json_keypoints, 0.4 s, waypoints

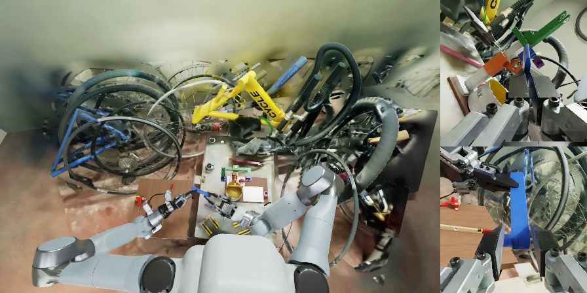R 321 119 167, 48 87 -7, 83 -42 37, 28. L 336 181 194, 59 -81 7, -51 -31 80, 5. Camera 79 34 1187, 46 3 -89, 5 -100 -1
{"right": {"points": [263.6, 14.4, 176.3, 301.4, 129.5, 158.6, 341.2, 109.1, 176.2]}, "left": {"points": [264.9, 277.5, 185.5, 329.2, 177.0, 203.4, 341.8, 184.5, 183.7]}}

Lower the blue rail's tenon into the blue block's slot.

{"right": {"points": [267.4, 20.9, 175.6, 306.4, 135.4, 158.7, 344.0, 116.0, 175.5]}, "left": {"points": [264.9, 277.4, 185.7, 330.4, 177.6, 201.7, 340.7, 183.8, 185.6]}}
